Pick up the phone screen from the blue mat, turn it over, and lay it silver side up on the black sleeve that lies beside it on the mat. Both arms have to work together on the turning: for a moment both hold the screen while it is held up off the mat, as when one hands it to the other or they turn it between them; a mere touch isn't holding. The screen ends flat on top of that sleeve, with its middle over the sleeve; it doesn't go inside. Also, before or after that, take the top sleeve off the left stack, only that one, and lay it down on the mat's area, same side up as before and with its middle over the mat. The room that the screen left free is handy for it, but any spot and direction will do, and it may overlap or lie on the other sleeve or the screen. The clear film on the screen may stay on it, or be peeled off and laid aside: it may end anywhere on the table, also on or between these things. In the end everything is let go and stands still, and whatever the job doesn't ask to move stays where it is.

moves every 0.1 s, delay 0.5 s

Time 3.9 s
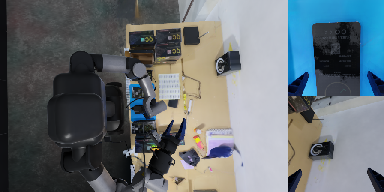C586 R542680234544529585534407514096e463691138 L499789246476597500498500600086e486697299

L499504498
L498505499
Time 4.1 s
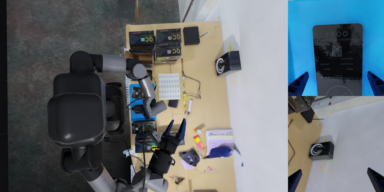C586 R542680234544529585534407514096e463691138 L499790245476597499498500600086e486696298

L499505499e501496495
L500500500
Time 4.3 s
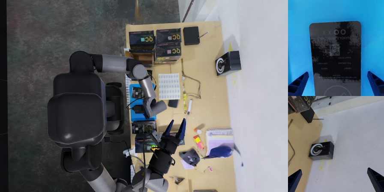C586 R542680234544529585534407514096e463691138 L499791246476597500498500600086e487696298

hold
L500499500
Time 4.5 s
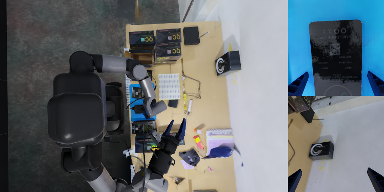C586 R542680234544529585534407514096e463691138 L499792246476597500498500600086e486696298

hold
L500500500500500500476
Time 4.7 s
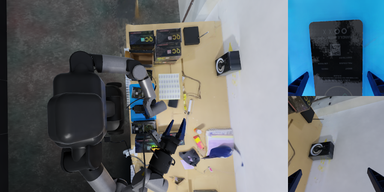C586 R542680234544529585534407514096e463691138 L499792246476597500498500600086e487695297

L500500500500500500476
L500500500500500500487
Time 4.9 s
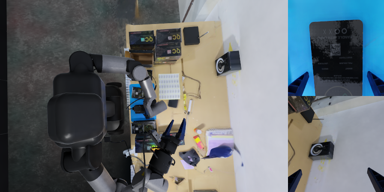C586 R542680234544529585534407514096e463691138 L499792246476597500498500600086e487694297

L500500500500500500493
L500500500500500500493
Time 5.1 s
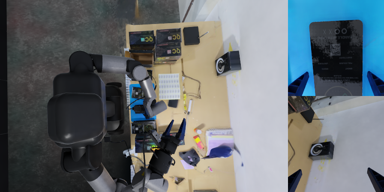C586 R542680234544529585534407514096e463691138 L499792246476597500498500600086e487694297

L500500500500500500493
hold
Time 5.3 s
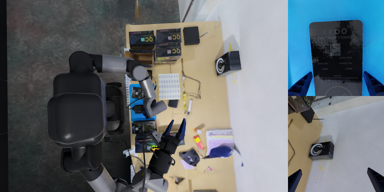C586 R542680234544529585534407514096e463691138 L499792246476597500498500600070e487694297

hold
hold
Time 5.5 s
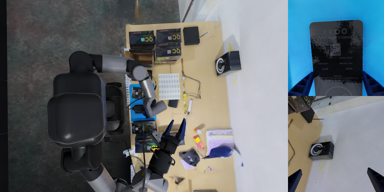C586 R542680234544529585534407514096e464691138 L499792246476597500498500600070e487694297

hold
R498497502500497497500 L500489500499499501490
R497495504499494494500 L500477500
R494493508498491491500 L501468500493489506490
R491492512497488488500 L500464499486480510490
R486494519496487486500 L503461505484476513490
R482497524496487485500 L500457506482475515490
R476501530496487483500 L502453511482474516490
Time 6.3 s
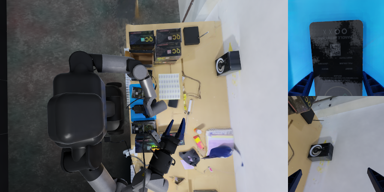C586 R541679235541528587529406517096e464692139 L499787246475597499497500600070e488692300

R474505534496488482500 L502452515482475517490
R473507537497488482500 L503451518482475518490
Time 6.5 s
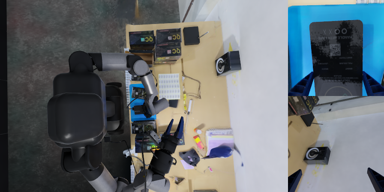C586 R539678237536527589519404521096e466693140 L499780246469594486482509598070e489690308

R473508538497489481500 L503451522482476518490
R475509538498490481500 L503451527482477519490
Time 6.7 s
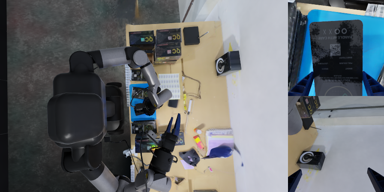C586 R536677241531526592506403526096e467694142 L499771246463587468464519591070e487690319

R475509538499489481500 L503451531482477519490
R478509537500489481500 L504451535482478520490
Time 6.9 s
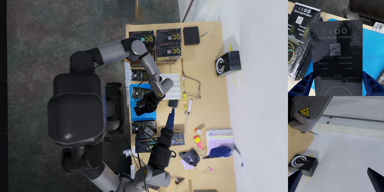C586 R531678248526525593491405528096e468697145 L500760249461577450445524580070e483689330

R480509535501489481500 L504451538482479521490
R483508533502489482500 L505453541482479522490
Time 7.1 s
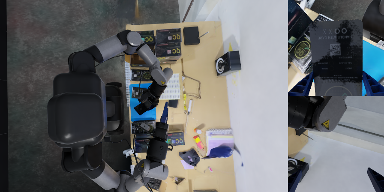C586 R526680255523524594475408530096e469699148 L500750253462564433429526565070e478689340

R487508531502490482500 L505454544482480523490
R489506529502490482500 L504456546482481523490
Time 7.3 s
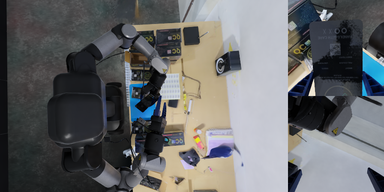C586 R521682263519522596460413528096e470703151 L501739259466548419416523549070e471689348

R490505528502489482500 L505458548482482523490
R492504526502489482500 L503465545484484521490
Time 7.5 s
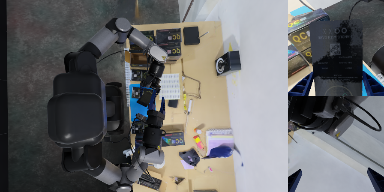C586 R517684270514519597445420524096e471706155 L502728267473532409407515533070e463689355

R493505525502489483500 L503471541486486519490
R495504522502490485500 L501480530489490514490e476495508
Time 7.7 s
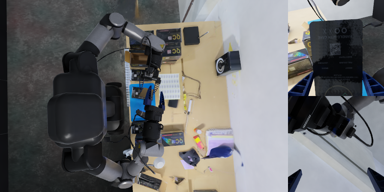C586 R514685276510516598433428518096e472709160 L503717275483515403402502518070e455687361

R496502519501491486500 L500487522492493510490e482498505
R498501514501494490500 L499493511496497505490
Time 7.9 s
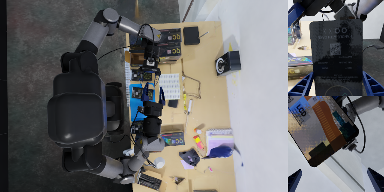C586 R512686282504514599422439511096e473710164 L504708285495499400401487505070e448685365

R499500510501495493500 L499498504
R499501505500497496500
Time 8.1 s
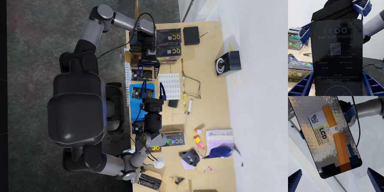C586 R510688288496512599412452502096e476712170 L505700295508487401404471496070e441683368

R500500502
hold
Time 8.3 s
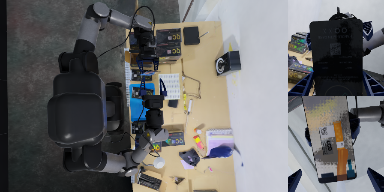C586 R509688290492512599409459498096e477712173 L505698298512483402406466494070e438682369

hold
hold
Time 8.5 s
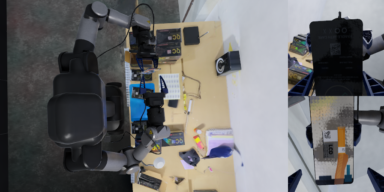C586 R509688292489512599407464494096e478711175 L505698299513483402407465494070e437682369

hold
hold
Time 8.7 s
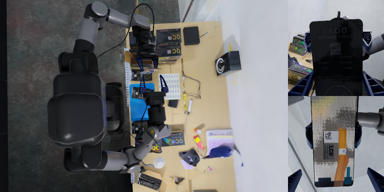C586 R509688293489512599407465494096e479711176 L505698299513483402407465494070e437682369

R499500507500500500490
R498501513500500500490
R497501517501500501494
R498501518
R498501515
R498500511
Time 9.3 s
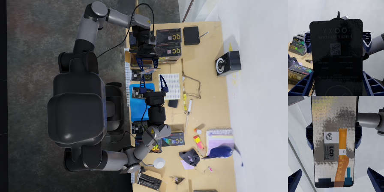C586 R509689294489512599406465494092e479711177 L505698299513483402407465494070e437682369

R499500505500500500476
R500500501500500500476
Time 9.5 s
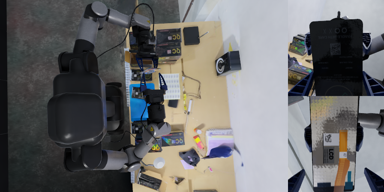C586 R509689297489512599407465494086e480711179 L505698299513483402407465494070e437682369

R501500500500500500487
R500499500500500500492
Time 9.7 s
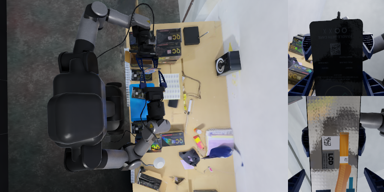C586 R508689300489511599407465494086e480712181 L505698299513483402407465494070e437682369

R500499500500500500492
R500499500500500500492
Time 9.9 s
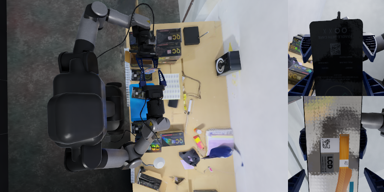C586 R508689302489512599407465493075e480712182 L505698299513483402407465494070e437682369

hold
hold
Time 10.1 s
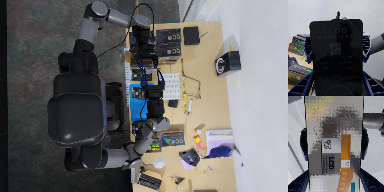C586 R508689302489512599407465494070e480711182 L505698299513482402407465494070e437682369

hold
hold
L501501500500500500519
L501501500500500500519
L499500499500500500513
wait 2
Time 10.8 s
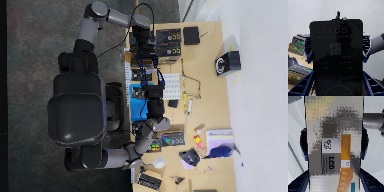C586 R508689302489512599407465494070e480711182 L505697299513482402407465494070e437682369

hold
hold
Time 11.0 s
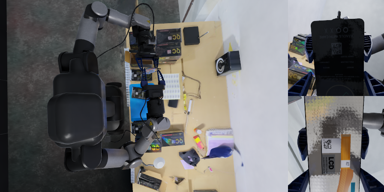C586 R508689302489512599407465494070e481711182 L505698299513483402407465493086e437682369

R501502496498502505490 L500500502504500501500
R501504493496503509490 L500501503508499502500
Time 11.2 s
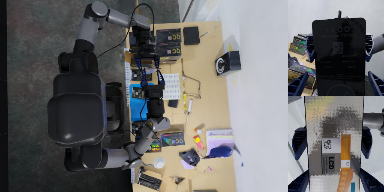C586 R508689302489512599407465494070e481711182 L505698299513483402407465493088e437682369

R503512490492506513490 L500503504514498503500
R505519489489508517490 L499505505517497505500
